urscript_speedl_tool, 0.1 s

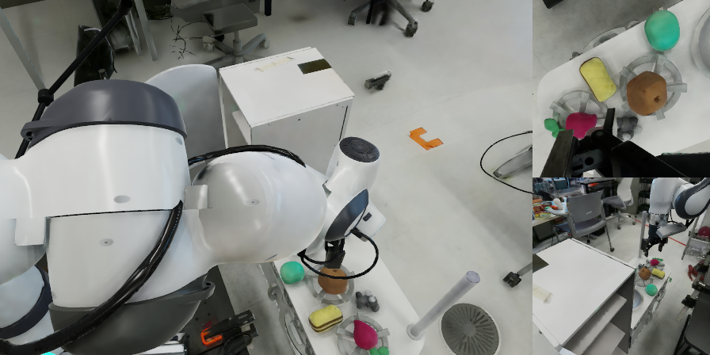R 142 800 421, -4 100 -1, 2 1 100, 89. Camera 1029, 0 78 62, 100 0 0

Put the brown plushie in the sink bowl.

speedl(in_tool([-0.049, -0.031, 0.101, 0.00, -0.06, -0.05]), a=5)
rq_move(1)
